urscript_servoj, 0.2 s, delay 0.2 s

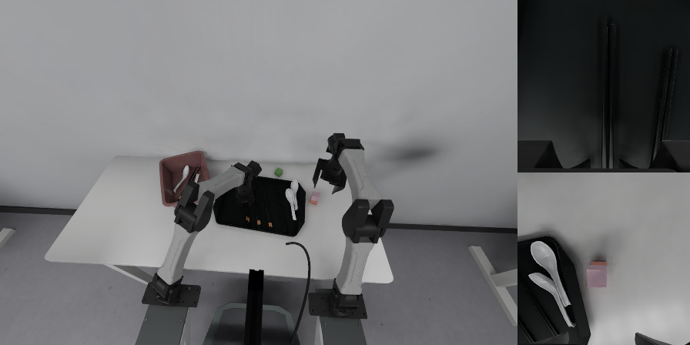R joints 3 121 122 -81 2 21, 401 -271 166, 17 -2 -98, -31 -95 -4, 74. L joints -30 134 109 -59 -6 -41, 378 65 16, 15 3 -99, 19 -98 0, 30. Camera -100 -10 883, 62 2 -78, 6 -100 2
servoj([0.0461, 2.1139, 2.1207, -1.4074, 0.0298, 0.3581]) # right
rq_move(0) # right
servoj([-0.5274, 2.3377, 1.9047, -1.0253, -0.1055, -0.7133]) # left
rq_move(150) # left

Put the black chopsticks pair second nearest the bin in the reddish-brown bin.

rq_move(1) # right
rq_move(255) # left
